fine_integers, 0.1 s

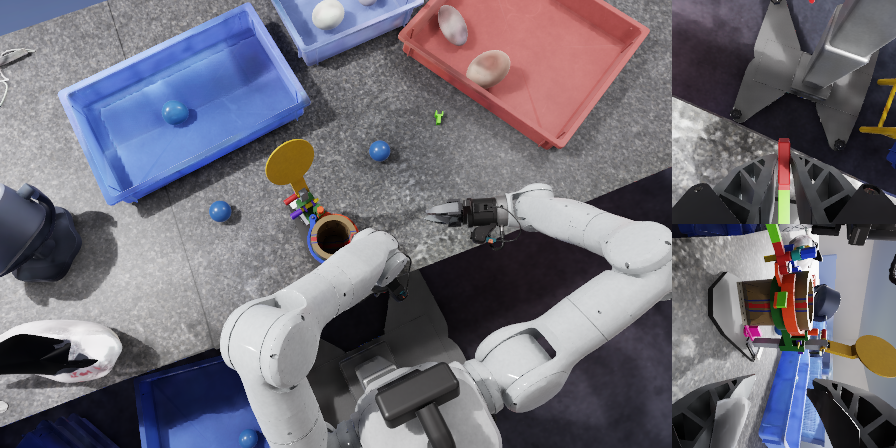R 361 -263 197, 40 88 -26, 17 21 96, 44. L 248 -77 159, -18 -7 -98, -34 94 0, 8. Camera 191 77 1257, 22 -10 -97, -41 -91 0
36093,-26336,19679,5689,22681,17562,4379,24798,-7676,15934,5153,-29093,515,778

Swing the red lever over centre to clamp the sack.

36084,-26341,19654,5680,22682,17557,4340,25380,-8894,15939,7289,-28675,913,0
